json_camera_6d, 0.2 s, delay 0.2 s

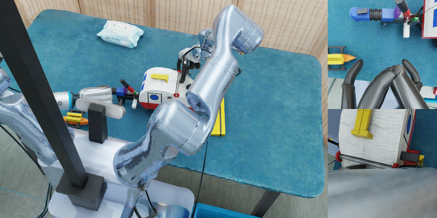R 62 -118 1217, -45 78 44, -10 -53 84, 54, tips -11 90 124, -25 132 144, -25 80 84, -39 82 69, -57 80 62. L -200 -22 1156, 10 34 94, 99 6 -13, 70, tips 34 82 129, 56 139 144, 46 80 85, 53 84 62, 67 80 48. Camera 1058, 1 -59 -80
{"right": {"position": [0.062, -0.118, 1.217], "rotation": [-0.888, -0.337, -0.312, -0.096, -0.528, 0.844], "gripper": 0.054, "thumb": [-0.011, 0.090, 0.124], "index": [-0.025, 0.132, 0.144], "middle": [-0.025, 0.080, 0.084], "ring": [-0.039, 0.082, 0.069], "little": [-0.057, 0.080, 0.062]}, "left": {"position": [-0.200, -0.022, 1.156], "rotation": [0.103, -0.939, 0.327, 0.990, 0.064, -0.129], "gripper": 0.070, "thumb": [0.034, 0.082, 0.129], "index": [0.056, 0.139, 0.144], "middle": [0.046, 0.080, 0.085], "ring": [0.053, 0.084, 0.062], "little": [0.067, 0.080, 0.048]}}

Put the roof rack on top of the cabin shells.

{"right": {"position": [0.062, -0.119, 1.218], "rotation": [-0.889, -0.336, -0.312, -0.097, -0.528, 0.844], "gripper": 0.060, "thumb": [-0.011, 0.090, 0.124], "index": [-0.025, 0.132, 0.144], "middle": [-0.025, 0.080, 0.084], "ring": [-0.039, 0.082, 0.069], "little": [-0.057, 0.080, 0.062]}, "left": {"position": [-0.251, -0.008, 1.172], "rotation": [0.108, -0.963, 0.249, 0.991, 0.085, -0.100], "gripper": 0.078, "thumb": [0.034, 0.082, 0.128], "index": [0.056, 0.139, 0.144], "middle": [0.046, 0.080, 0.085], "ring": [0.053, 0.084, 0.062], "little": [0.067, 0.080, 0.048]}}
